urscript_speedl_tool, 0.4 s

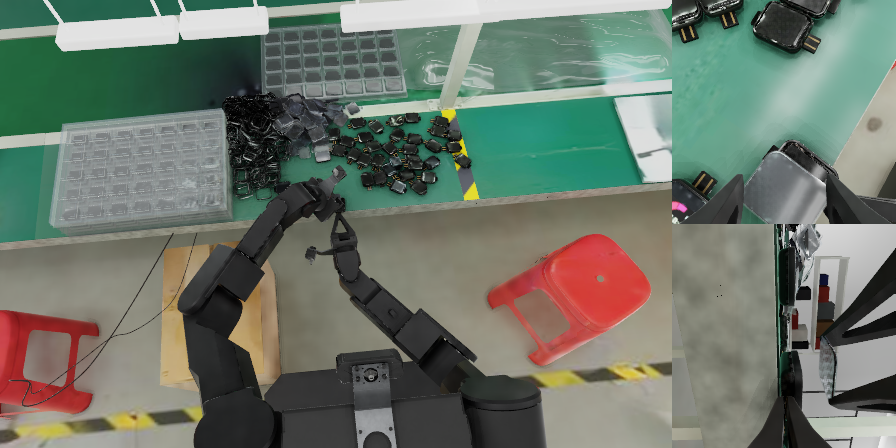R -9 1162 497, -16 0 99, 1 -100 0, 2. L -22 1122 536, 47 79 39, 63 1 -78, 44. Camera 1165, -1 92 38, 100 2 0

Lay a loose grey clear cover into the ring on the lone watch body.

speedl(in_tool([0.000, 0.000, 0.000, 0.00, 0.00, 0.00]), a=5) # right
rq_move(255) # right
speedl(in_tool([-0.001, 0.000, 0.001, 0.00, 0.00, 0.00]), a=5) # left
rq_move(154) # left
